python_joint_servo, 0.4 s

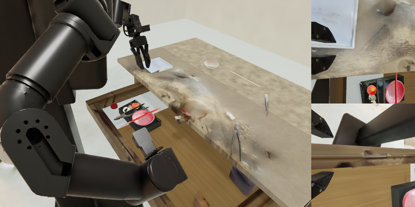R joints 52 -54 -16 -106 18 -29 66, 97 -324 -79, -18 47 -86, 94 34 0, 72. L joints 51 47 30 -139 -3 32 -65, 230 302 20, 16 -44 -88, -94 -35 0, 26. Camera 34 -772 603, 18 77 -61, 97 -23 0
right.servo_j([0.901, -0.937, -0.286, -1.853, 0.309, -0.513, 1.144])
right.gripper.move(0.072)
left.servo_j([0.899, 0.817, 0.531, -2.426, -0.051, 0.550, -1.135])
left.gripper.move(0.026)

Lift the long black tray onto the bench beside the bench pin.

right.servo_j([0.976, -0.928, -0.389, -1.935, 0.262, -0.490, 1.200])
left.servo_j([0.921, 0.795, 0.570, -2.483, -0.048, 0.582, -1.157])
left.gripper.move(0.027)
